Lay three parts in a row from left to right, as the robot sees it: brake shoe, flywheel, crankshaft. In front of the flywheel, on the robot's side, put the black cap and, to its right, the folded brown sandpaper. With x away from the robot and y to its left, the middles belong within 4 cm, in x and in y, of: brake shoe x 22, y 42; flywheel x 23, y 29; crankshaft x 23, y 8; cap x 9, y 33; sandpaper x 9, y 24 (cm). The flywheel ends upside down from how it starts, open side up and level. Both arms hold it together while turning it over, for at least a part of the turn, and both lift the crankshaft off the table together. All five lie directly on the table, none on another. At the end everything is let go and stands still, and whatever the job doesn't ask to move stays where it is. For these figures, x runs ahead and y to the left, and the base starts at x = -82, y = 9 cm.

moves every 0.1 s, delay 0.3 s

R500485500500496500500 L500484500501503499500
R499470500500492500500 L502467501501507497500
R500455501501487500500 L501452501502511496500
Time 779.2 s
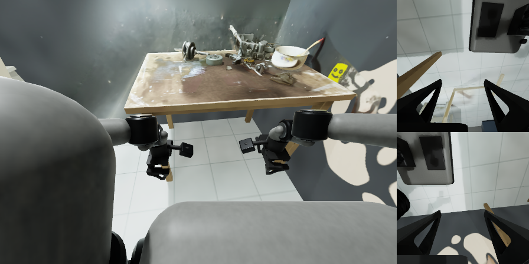C545 R561617318500600499502501600089e615529264 L468620315499600495503495400089e415530264

R500450501501484500500e496460475 L500445502503513495500
R502447503502483499500e494461472 L499442502504515495500e506457461
R502448501501483499500 L499443501504516495500e509462460
R503453501501483499500 L496442504505516495500
R503454502501483500500 L493443506505516495500
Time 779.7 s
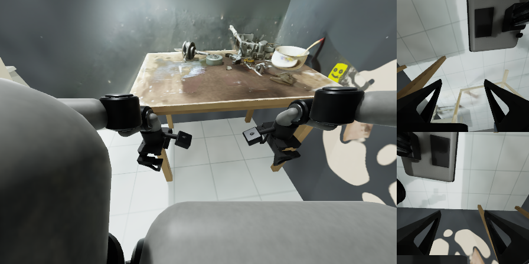C545 R559600318499600499482501598089e614518257 L469602315505600497486498401089e414518254

R505455503500482500500 L489446508504516495500
R508456506500483499500e493484485 L486448508504516495500
R510456510501483499500e493486491 L483448511504516495500
R509454513501482499500 L482448512503516495500
R509456515501483500500 L482452512503515495500
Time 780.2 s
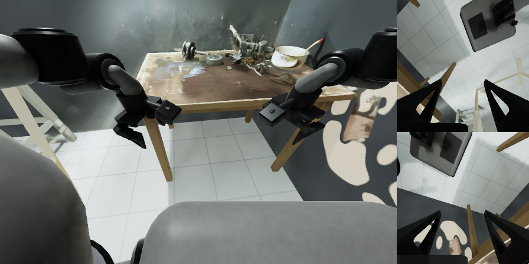C545 R561576319499600499452500588089e613507246 L467575317516599500456507410089e417506238

R511460515500485500500 L485454511503513495500
R510465513499487499500 L488459510502511496500
R508468513500489499500 L490462509502510497500
R504484506500494499500 L496479505501506499500
R501497501 L501493502
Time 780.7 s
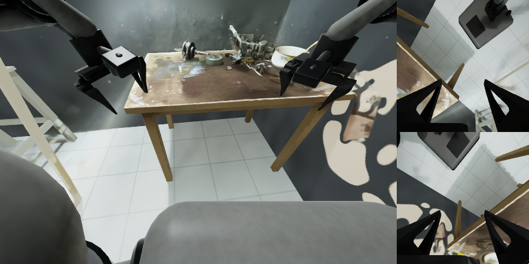C545 R567553326499600500429499571089e611503246 L458550323524597500437516424089e418503237

R499503498 L503499499
R499503498 L502499499
R499503498 L502499499
R500503498 L503499499
R500503498 L502499499
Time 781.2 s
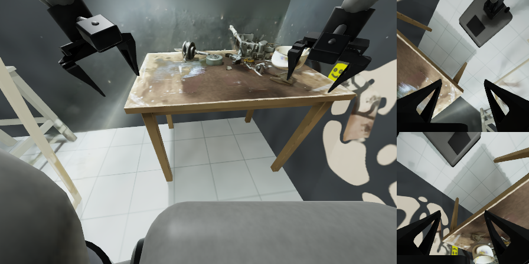C545 R568546329499600502425498567089e610503248 L455543325526597500433518428089e418503239

R500502499 L502500499
hold
hold
hold
hold
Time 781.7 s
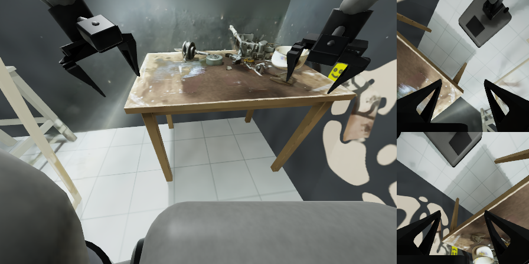C545 R568547329500600501425499566089e610503249 L455543325526597500433518428089e418503240

B505499501
B510499502
B515498503
B518498503
B518497503
B519497503
B518496502
B519496502
B519496503
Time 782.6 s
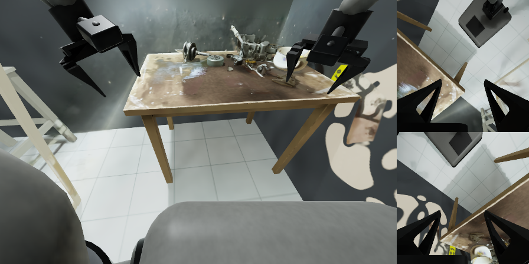C546 R568542333500600501425499566089e610499253 L455538329526597500433518428089e418499244

B519497503
B519497503
B519497503
B518497502
B518496502
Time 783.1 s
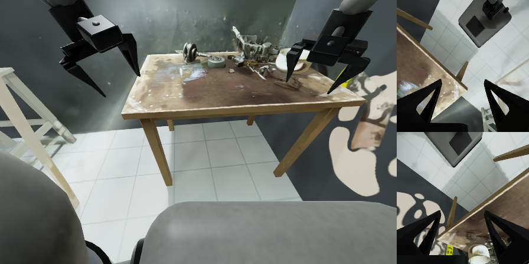C545 R563547333500600501425499566089e606503253 L451543329526597500433518428089e413503244

B518496503
B519496503
B519497503
B519497503
B519497503
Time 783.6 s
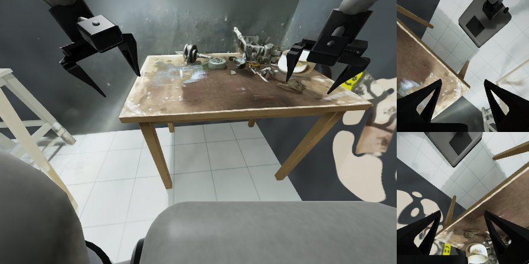C545 R567539330500600501424499565089e611495251 L455535325526597500434518427089e419495239

B519496502
B519496502
B519496503
B519497503
B518497503
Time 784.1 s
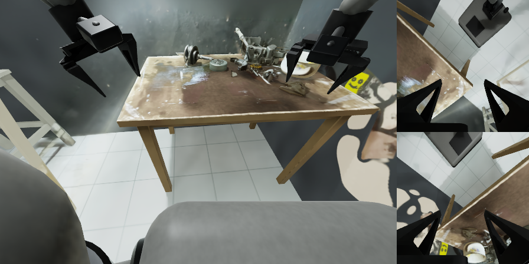C546 R567545332500600501424499565089e610501253 L455540327526597500433518428089e418501242

B518497503
B518496502
B519496502
B519496503
B519497503
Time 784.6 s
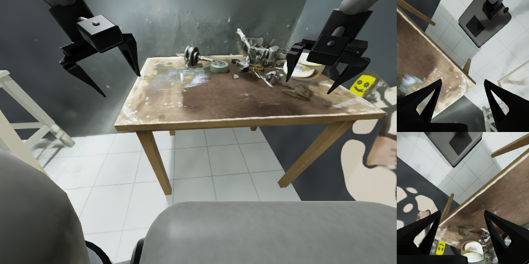C546 R568541332500600501424499565089e611498252 L455537327526597500433518428089e418498242

B519497503
B519497503
B519496502
B519496502
B518496502
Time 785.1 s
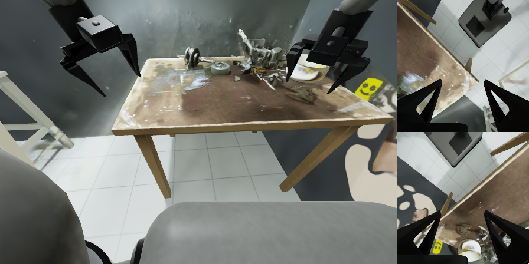C545 R563544332500600501424499565089e607500253 L451540326526597500434518427089e415500241

B518497503
B518497503
B519497503
B519497503
B519496503
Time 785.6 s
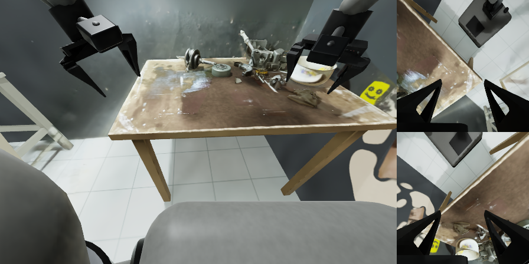C545 R569542334500600501423499564089e614498255 L457538327526597500434518427089e421498242

B519496503
B519496502
B519496502
B518497502
B518497503
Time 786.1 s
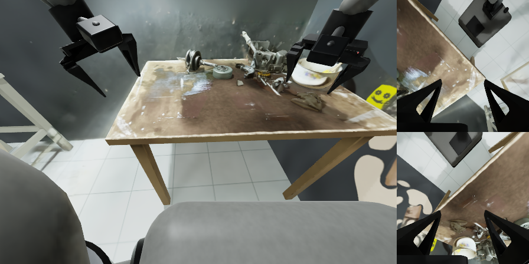C546 R568545335500600501424499565089e611501255 L455541330526597500433518428089e418501244

B518497503
B519497503
B519496503
B519496503
B519496503
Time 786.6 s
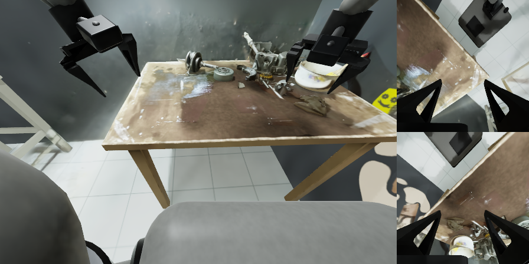C545 R572546336500600501424499565089e614502257 L459542332526597500433518428089e422502247

B519496502
B519497502
B518497503
B518497503
B518497503
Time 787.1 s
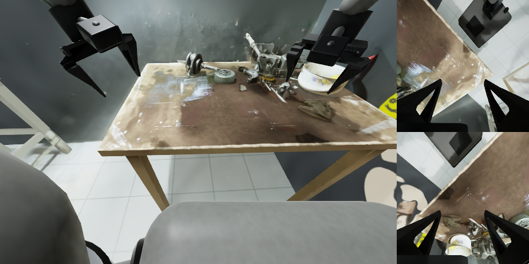C545 R570540331500600501424499565089e613496251 L458536326526597500433518428089e421496241

B519496502
B519496502
B519496503
B519496503
B519497503
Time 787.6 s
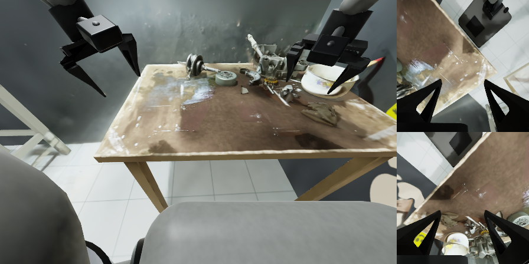C546 R571547331500600501424499566089e614503251 L459543326526597500433518428089e422503241

B518497503
B518497502
B518496502
B519496503
B519496503
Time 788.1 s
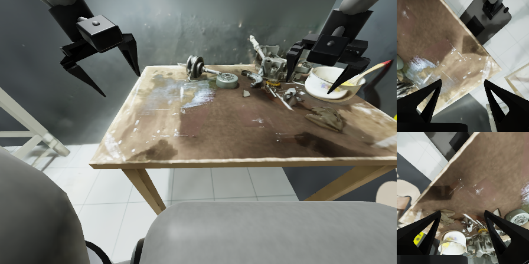C546 R572545331500600501425499566089e615502251 L460541327526597500433518428089e422502242

B519497503
B519497503
B519497502
B519496502
B518496503
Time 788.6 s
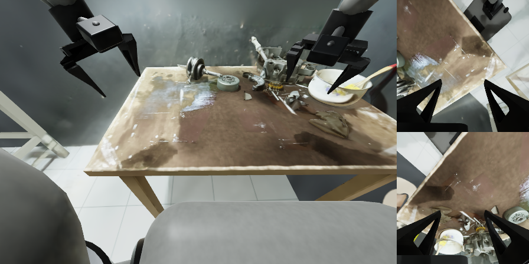C545 R566542333500600501424499565089e609498253 L454538329526597500433518428089e416498243

B518496503
B518497503
B519497503
B519497502
B519497502
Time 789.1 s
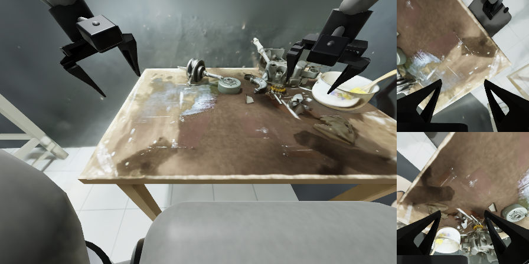C546 R569543333500600501424499566089e612500253 L457539329526597500433518428089e419500244

B519496503
B519496503
B518496503
B518497503
B518497503
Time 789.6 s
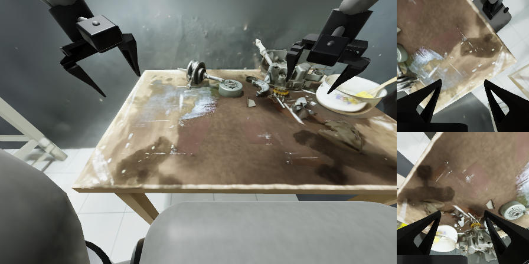C546 R567544332500600501424499565089e610500252 L454540327526597500433518428089e417500241

B519497503
B519497502
B519497502
B519497502
B518496503
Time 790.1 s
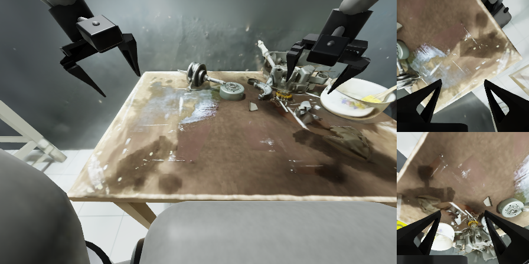C546 R565543334500600501424499565089e608499254 L453539329526597500433518428089e416499244

B518496503
B518496503
B519497503
B519497503
B519497502
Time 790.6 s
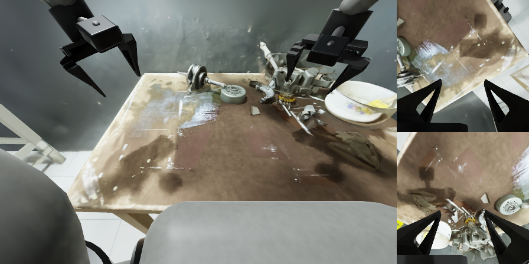C545 R568542333500600501424499565089e611499254 L455538328526597500433518427089e419499242

B519497502
B519497502
B519497503
B518497503
B518497503
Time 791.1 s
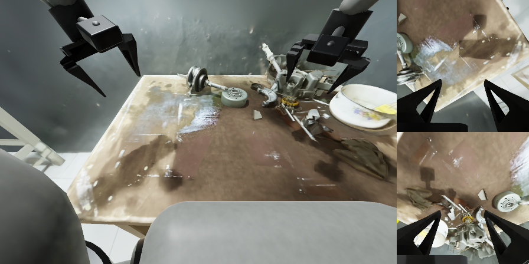C545 R567543335500600501424499564089e611500255 L455539329526597500434518427089e419500243

B513498502
B509498501
hold
hold
hold
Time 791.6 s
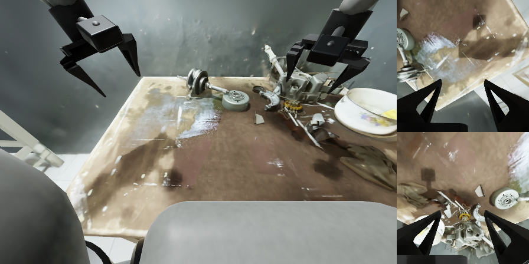C546 R564544332500600501424499565089e607501252 L452540327526597500433518428089e415501242

hold
hold
R488507504 L506497502502501493460
R476513508500502500500 L511493505504502487460
R469517514499506501460 L511493506505501485466
R469516518500509501460 L506495506504499486486
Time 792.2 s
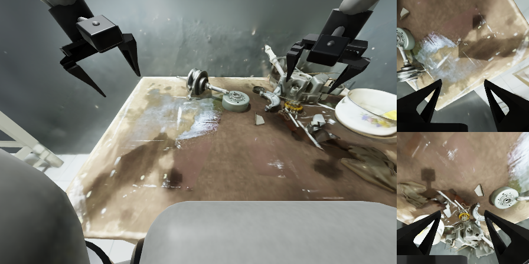C545 R567544331500600501425499566089e609500252 L456539326527596500432519429082e417500241

R480510514500506500473 L502499503502499491500
R482509516500507500493e488496518 L502499503502500491500
R481510524501512500500e483495523 L505497504503500487500
R478508529502513500500 L505497505503500484500
R476504529502512500500 L504497504503500484500
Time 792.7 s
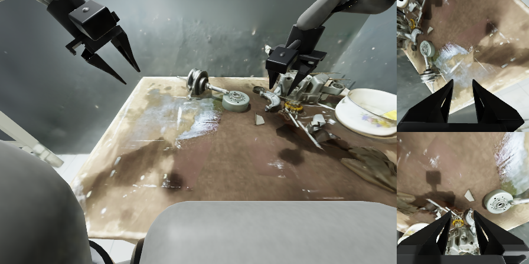C545 R555551337500600499432501573045e607502262 L462535328547588506435538434040e417500241

R481505528502513500500 L504497505503500485500
R484506527501512500500e479497523 L505497505504500485500
R485506526501511500500e477496521 L505497505504500485500
R485504524501510500500 L504498504503500485500
R485502523501509501500 L504497505503500485500
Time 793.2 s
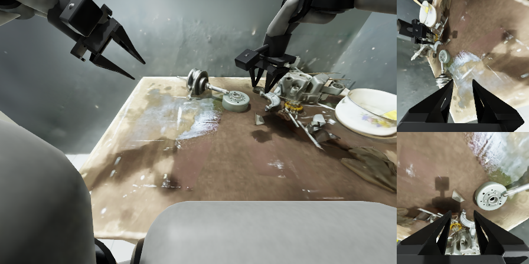C545 R547556350500600499452501588045e599502275 L466532330568572510446559440040e416502242

R487503523501508501500 L505497505503500485500
R490504522502507500500e480499514 L505497505503500485500
R490506519501506500500e479498513 L506497505504501484500
R490506516501506500500 L507497505504501484500
R490505515501505500500 L508498505503501485500
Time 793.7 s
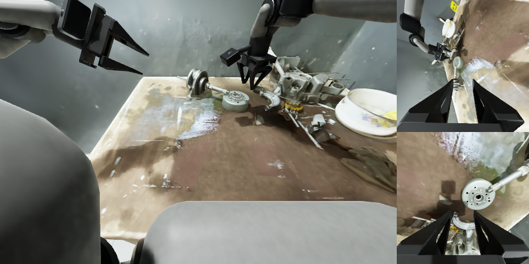C545 R541559362500600499468501595045e590502284 L470529331585551513462576446040e415504244

R493507512 L507499505502501488500
R496510510 L505499505502501490500
R498507507e491498502 L503501503501500493500
R498505505e492495500 L502502503501500495500
R497503503 L502501503501500495500
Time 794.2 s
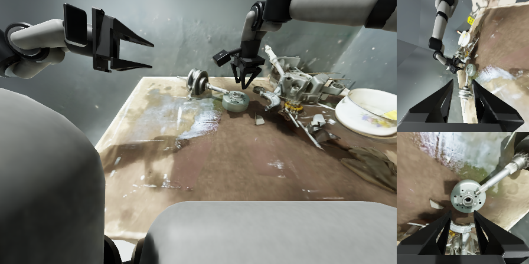C545 R538563368500600498475502597045e583503290 L475525333595527513482587453040e414507248

R495502503 L502501503501500495500
R497501503 L500502503
R499503502 L500502503500500498500
R499504502 L501501503500500497500
R499505502e495497499 L501501503500500497500
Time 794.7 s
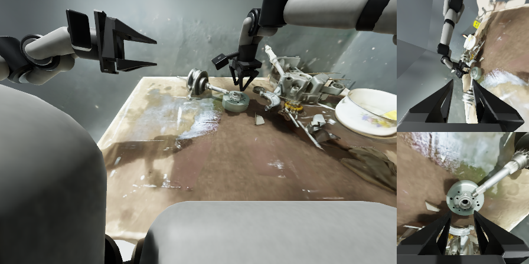C545 R537565370500600499475501597045e580503291 L477524333598518513489589456040e414508251

R499506501e494496499 L501501503500500497500
R499503501 L501501503
R497497502 L500502502
R498497502 L499502502
R498497502 L499502502
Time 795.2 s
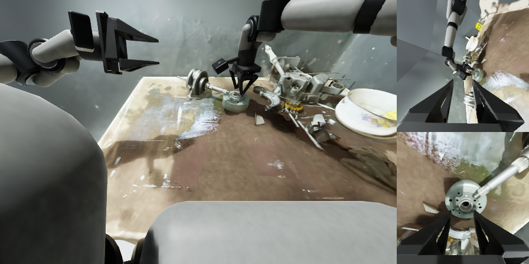C545 R538569370501600498476502597045e579503291 L478524334598513512493590456040e414509252

R498497502 L499502502
R498497502 L499502502
R498498502 L499502502
R498498501 L499502502
L498502501
L499501501
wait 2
